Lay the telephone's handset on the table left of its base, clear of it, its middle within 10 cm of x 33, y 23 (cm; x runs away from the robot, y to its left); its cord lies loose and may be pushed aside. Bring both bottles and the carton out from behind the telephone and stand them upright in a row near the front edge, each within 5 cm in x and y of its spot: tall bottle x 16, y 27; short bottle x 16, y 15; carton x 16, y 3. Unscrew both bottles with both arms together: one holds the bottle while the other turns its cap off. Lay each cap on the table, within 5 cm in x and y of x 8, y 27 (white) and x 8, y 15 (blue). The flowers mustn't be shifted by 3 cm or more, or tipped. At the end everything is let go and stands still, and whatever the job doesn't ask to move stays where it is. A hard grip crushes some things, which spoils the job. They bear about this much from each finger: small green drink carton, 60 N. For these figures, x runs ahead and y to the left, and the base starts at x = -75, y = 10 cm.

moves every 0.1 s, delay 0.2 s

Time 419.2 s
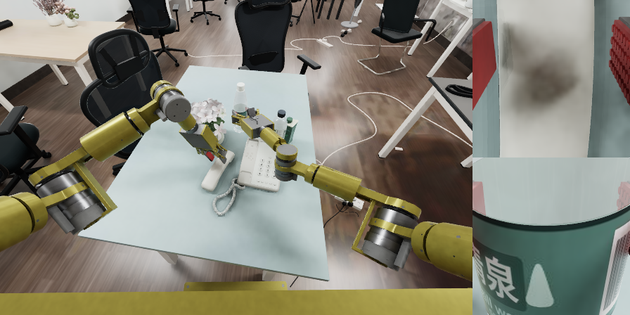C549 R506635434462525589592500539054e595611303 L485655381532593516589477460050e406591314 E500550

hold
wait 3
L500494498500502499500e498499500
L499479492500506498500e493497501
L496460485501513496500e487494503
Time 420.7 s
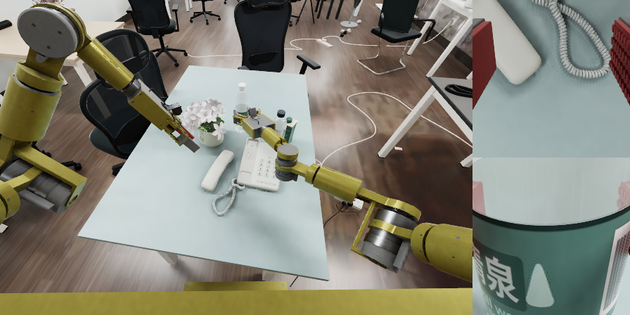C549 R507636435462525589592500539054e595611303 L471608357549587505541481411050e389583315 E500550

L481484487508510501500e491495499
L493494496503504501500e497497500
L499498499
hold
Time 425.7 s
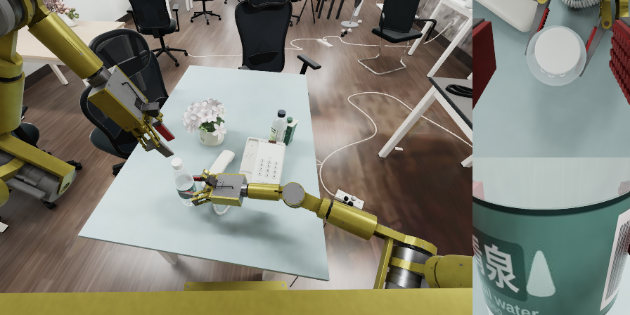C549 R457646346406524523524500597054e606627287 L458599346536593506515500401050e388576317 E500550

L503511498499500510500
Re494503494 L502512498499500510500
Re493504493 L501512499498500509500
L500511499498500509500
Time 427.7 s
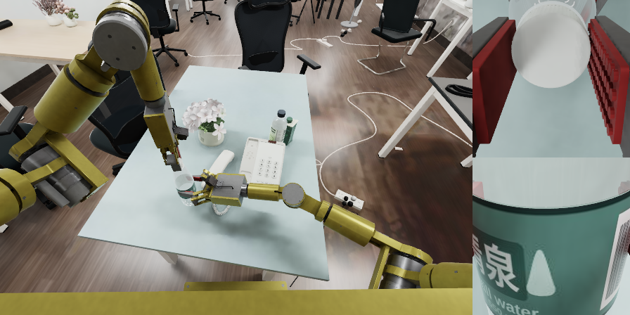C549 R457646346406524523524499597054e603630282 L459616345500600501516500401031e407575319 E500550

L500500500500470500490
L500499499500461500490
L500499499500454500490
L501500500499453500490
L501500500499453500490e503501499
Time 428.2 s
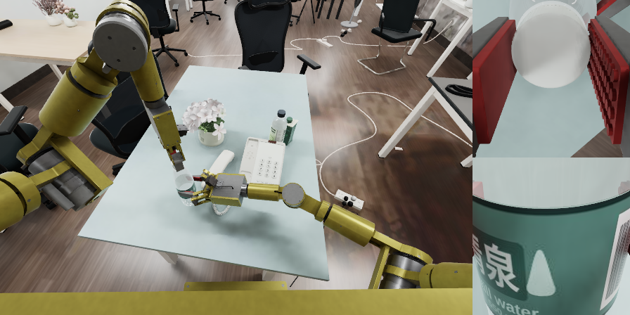C549 R457646346406524523524499597054e603630282 L459616345500600501562501422030e409577318 E500550

L501499499500453500490e500499500
L500499500500453500490
L500498500500466500490
L501498499500480500490e495495502
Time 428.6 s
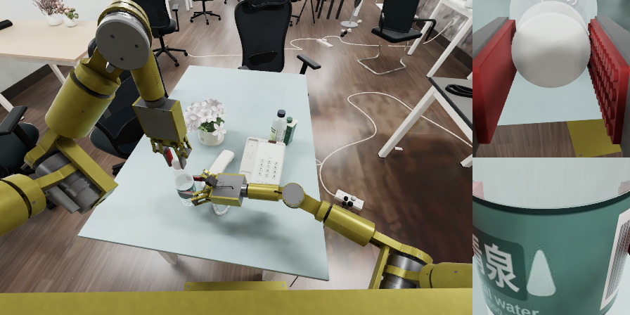C549 R457646346406524523524499597054e603630282 L459616345500600500599500486030e411578318 E500550

L501496500500482500490e491490504
L498494501500482500490
L499493500500482500490
L500492500500482500490
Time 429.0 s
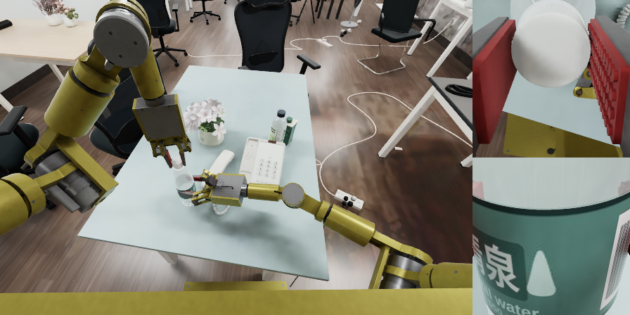C549 R457646346406524523524499597054e603630282 L459615344500600500597500523030e412577318 E500550

L501490500500482500490e495487504
L500489500500482500490e492484505
R500499500499500500531 L498489502501490500490
R500499500500500499531 L500491501
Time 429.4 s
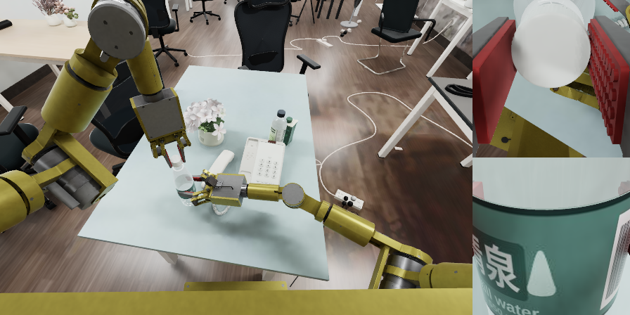C549 R457646346406524523524499597054e603630282 L459612344500600499586500551030e412575318 E500550

R500500500500499499528 L500495497500507500490
R500500500500499500511e496502496 L499498494500514500490e490492503
R504496499500501502500e501506490 L499499494500514500490e488492503
R509492497500502503500 L497499495500513501490
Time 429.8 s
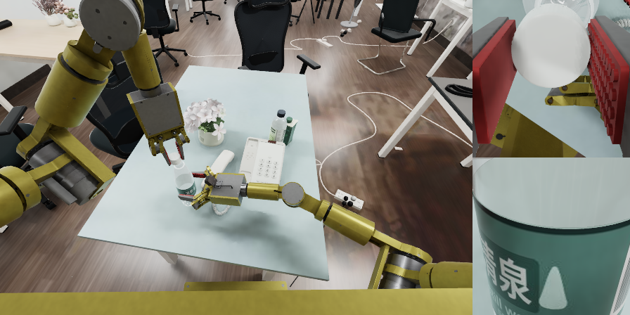C549 R457645346406524523524500597082e603630282 L459609343500600499587500548030e411573319 E500550

R507496498 L498499497500508500490
R507497498501501501500 L499499496500509500490
R510493498501502503500 L499500495500513500490
R508496498 L500500497500508500490
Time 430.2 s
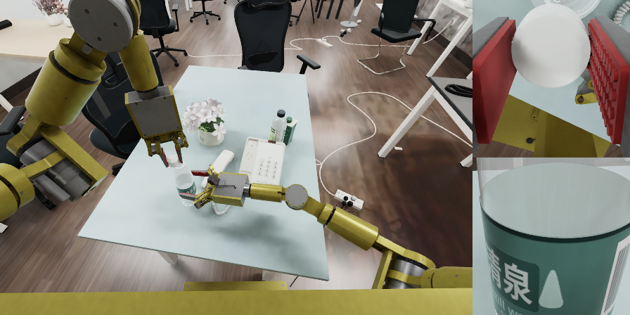C549 R459642346405521525525500597082e604631280 L458609341500600499594500535030e408571320 E500550

R508496498501501501500 L500499496500508500490
R510493498501502502500 L499499494500513500490
R507496498 L499500496500509500490
R506497498501500502500 L499500497501508500490
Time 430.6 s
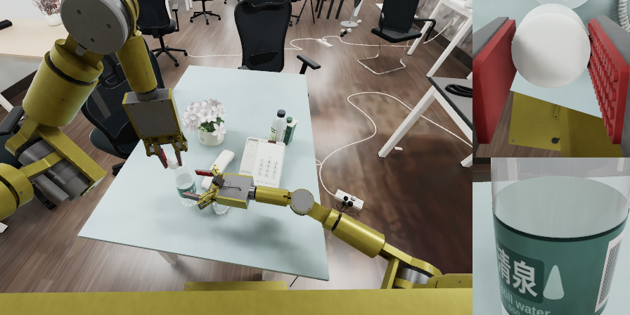C549 R463639344405517528528500596082e607633275 L458609339500600499599500516030e407571320 E500550

R508494498501501502500 L499499496501510500490
R508495498500502502500 L499499496500509500490
R509495498501501502500 L499496493500511500490
R510494497500501503500 L499493490500513500490
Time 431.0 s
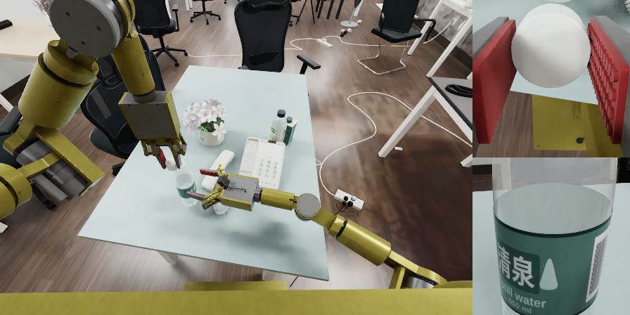C549 R466637344406513530531500595082e609635271 L458608338500600500600500501030e406571320 E500550

R507496498 L499495494500508500490
R507495498501501501500 L499495494500508500490
R510493498501502502500 L499492490500513500490
R507496499 L500494493500509500490
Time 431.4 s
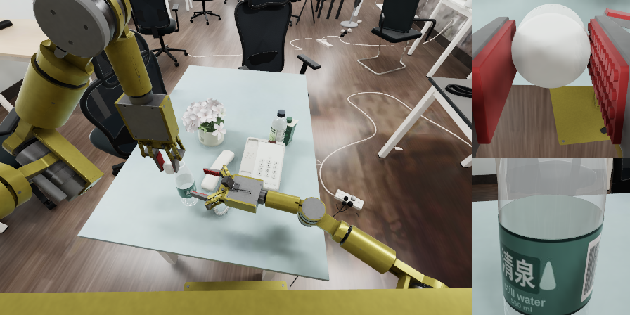C549 R469635343406510532532500595082e610637266 L457607334500600500599500485030e406570320 E500550

R507495498501501502500 L499495494500509500490e495493501
R511493497502502503500e499505481 L498493490500513500490e494491502
R507497498 L498494494501508500490
R502499500 L500498499
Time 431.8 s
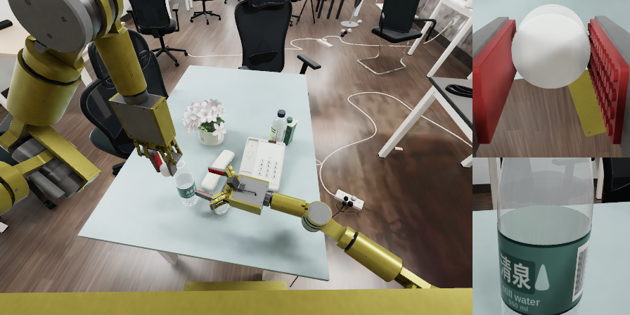C549 R473632342407506535535499594082e612638262 L457604330500600499595500468030e406569320 E500550

hold
hold
hold
R502499502500501500500e500500499
R507498510500505501500e503500498
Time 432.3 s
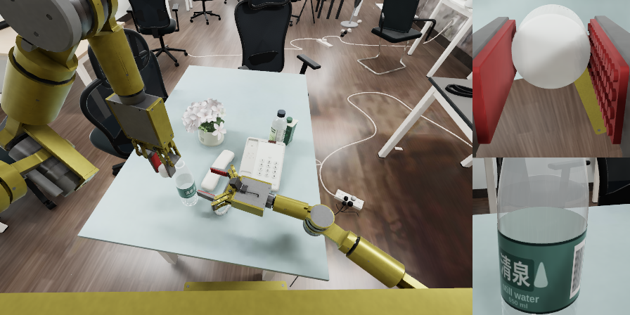C549 R475632342407505536536500593082e612639259 L457603329500600500593500464030e405568320 E500550

R515497520500510502500e507500496
R522499525500513502500e510500494
R529502528500515501500e511500493
R533507527499516500500e512500492
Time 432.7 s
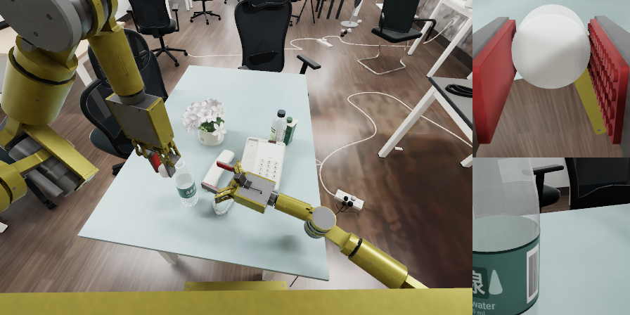C549 R480630350412502547547501588082e614639258 L457603329500600500593500464030e405568320 E500550

R535511524498516500500e512499492
R533513518498514499500e508500490
R526513513497511498500e505501491
R516509507498507499500e504500496
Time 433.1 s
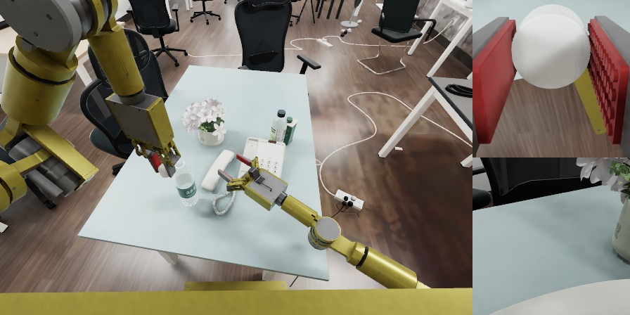C549 R493632361424502565565503576082e619639256 L457603329500600500593500464030e405568320 E500550

R505503501e502499499
hold
hold
hold
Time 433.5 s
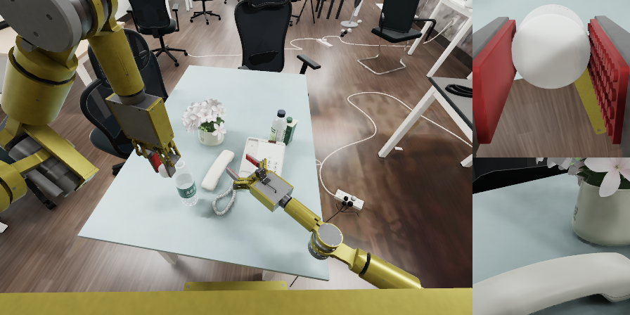C549 R500636364432505573573504568082e621639254 L457603329500600500593500464030e405568320 E500550

hold
R502499505500501500500e500499504
R509498520500507500500e493500506
R519497536500514500500e483502507
R527496547500519500500e474502508
R535496552499523500500e467502510
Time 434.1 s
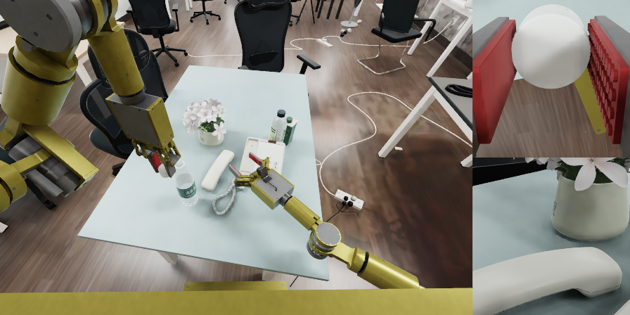C549 R503637368436506577577503564082e620639254 L457603329500600500593500464030e405568320 E500550

R542498550498526500500e463500512
R545500543496526500500e461498512
R544503533495525499500e461496512
R542505522494524499500e462494512
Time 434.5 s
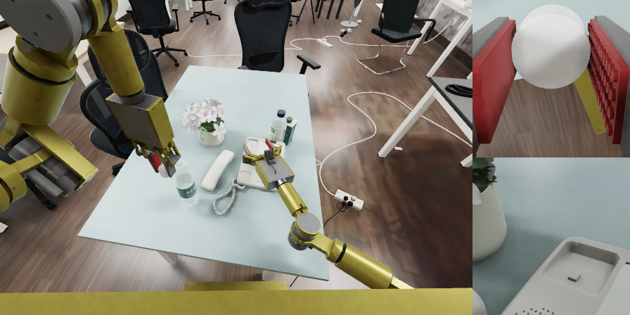C549 R522637392471509595596503529082e605639259 L457603329500600500593500464030e405568320 E500550

R536506512493521499500e465492511
R529505505494518499500e470492510
R519504501495513499500e477493508
R509502500497507500500e486495505
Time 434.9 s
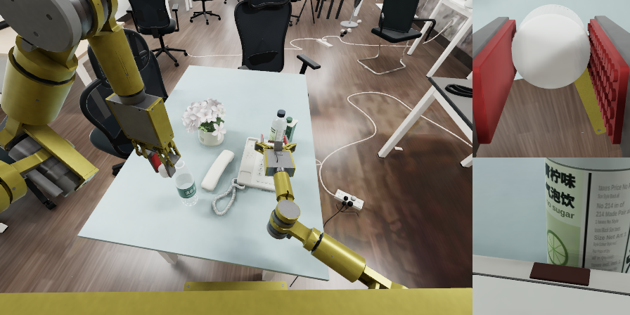C549 R540640401506518598600502493082e590637264 L457603329500600500593500464030e405568320 E500550

R503499500e495498502
hold
hold
hold
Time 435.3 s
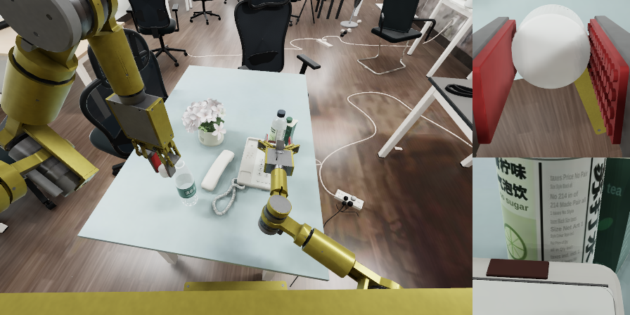C549 R544641401516522596599500484082e585636265 L457603329500600500593500464030e405569320 E500550

hold
L499506501500497500490e499505499
L497523502500490500490e496520497
L494543501500483501490e493538493
L493558497499479501490e491551487
L492566490499476500490e489559481
L492565484499476500490e489558476
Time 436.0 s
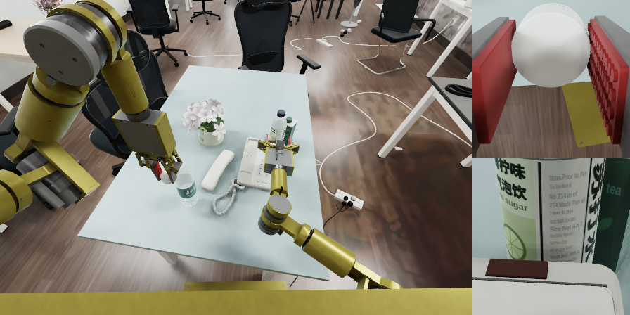C549 R544641401516522596599500484082e585636265 L455613330499600501598501478030e403576319 E500550

L494557480499479500490e490551474
L496544481499484500490e492539477
L497526486499491500490e495524484
L499510493499497500490e498509493
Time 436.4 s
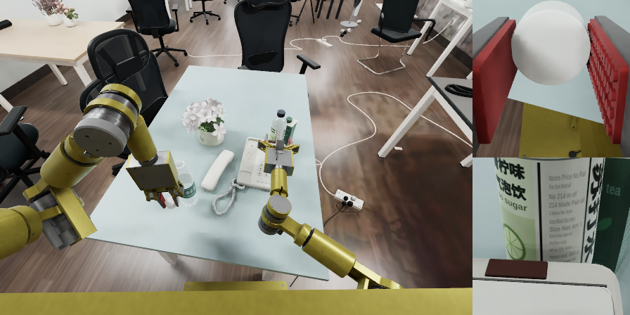C549 R544641401516522596599500484082e585636265 L452641324499600500599501517030e399600309 E500550

L500502498
hold
hold
hold
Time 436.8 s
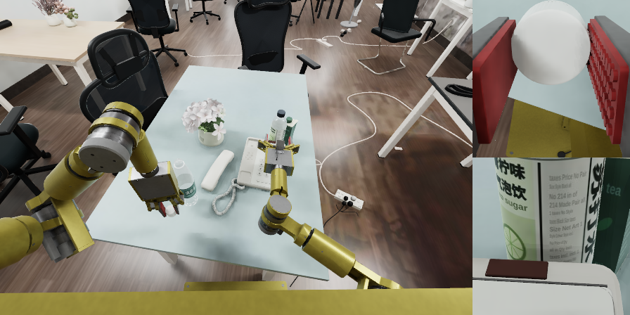C549 R544641401516522596599500484082e585636266 L452646321499600500597501522030e398606306 E500550

L500505500
L500510500
Re510497512 L499511500
Re512497515 L500511500500499500490e503514489
R500502505 L500511500e506516488
R502508508 L501512498
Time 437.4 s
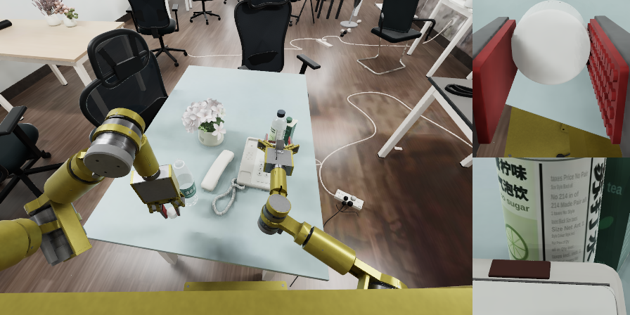C549 R544641401516522596599501483082e586635268 L452650322499600500597501522030e397608304 E500550

R502506511 L500512499
R503504511e510492520 L500511500
R503503512e511492522 L500511500e504513488
R504503513 L499512500e506515486
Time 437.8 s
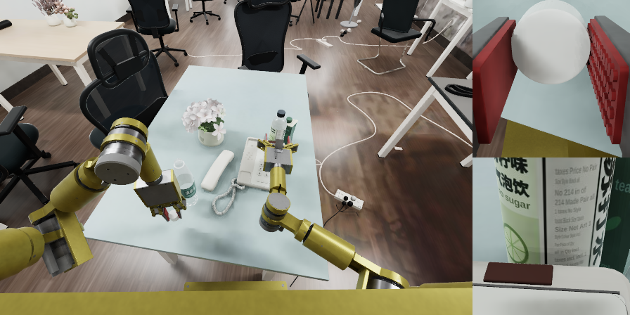C549 R544643404515522596599501484082e587634271 L452655322500600500597500523030e398612301 E500550

R504503512 L501512498
R505503512 L500511499
R505502512 L501511500
R505502512e506491518 L500512500500500499490e504512487
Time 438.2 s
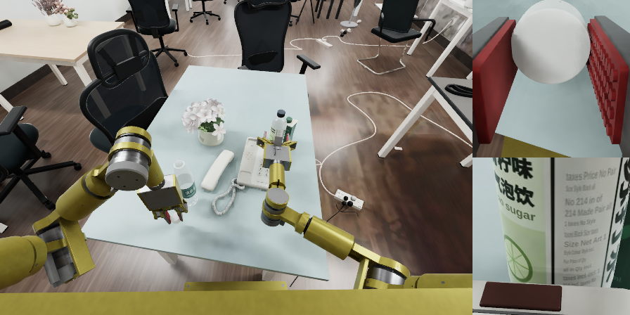C549 R544645409515522596599501484082e589632276 L452660322500600500597500523030e399617297 E500550

R506501513e507490519 L499512500e506514485
R506500513 L501512499
R506500509 L500508499
R505500506 L500504499
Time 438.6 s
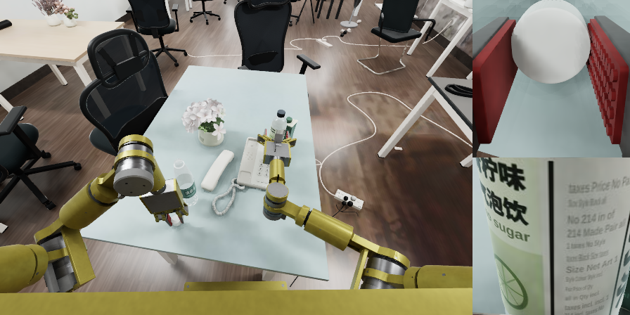C549 R545646415515522596599501485082e589629281 L452665322500600500597500523030e399621293 E500550

R505499504500501499460 L500502500500500500522e506505494
R505499502500501499460 L500500500500500500522e506504495
R505499501500502500460 L501500499500500500520
R504499501500501500460 L500500500500500500506
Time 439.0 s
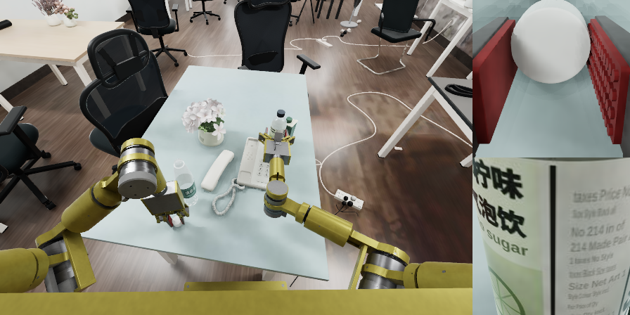C549 R545647417515522596599501485065e589628282 L452667322500600500597499523038e400622291 E500550

R504499501500501500460
R505499500500501499460
R503499500
R502493501 L500495500
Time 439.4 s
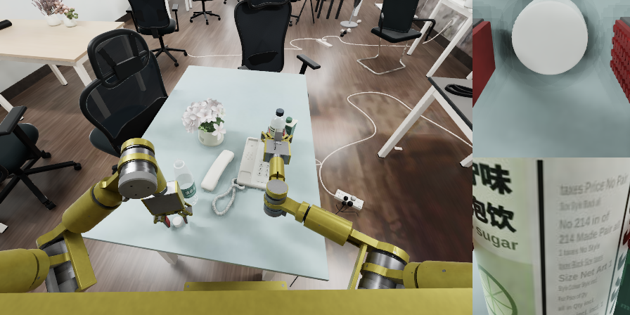C549 R545647417515523596599501484056e589628283 L452667322501600500597499523051e400622291 E500550

R500487500 L500490500
R500490500 L500492500
R500490500e504497506 L500492500
R501487500e504496506 L500489500e510499500
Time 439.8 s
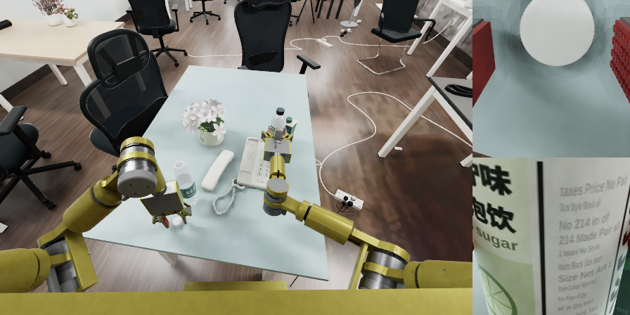C549 R545645417516523596599500484056e590628283 L452666321500600499597500523051e401622291 E500550

R500488500 L501492501e509500499
R500489500 L499491501
R500487500 L495488501
R500489500 L497490501
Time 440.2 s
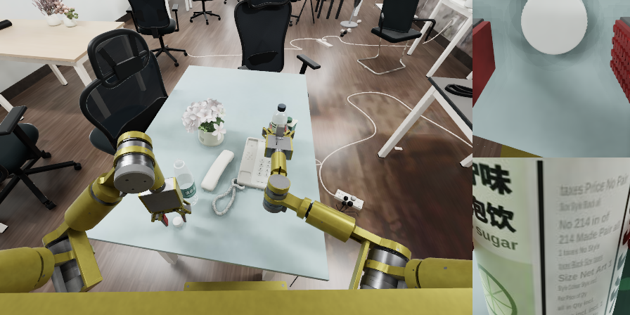C549 R546641417516523596599500484056e591627285 L452662321500600499597500523051e403622291 E500550

R500489500 L497490501
R500487500 L495488501
R500489500 L496489501e494492509
R500489500 L497489501e492490510
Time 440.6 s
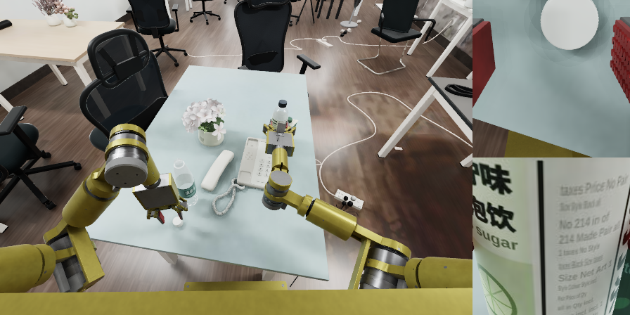C549 R546636417516523596599500484056e591627285 L450657321500600499597500523051e404620293 E500550

R500487500 L494487502
R499489500 L496490501
R500495500e503496505 L499495501
Re504497505 Le496497503
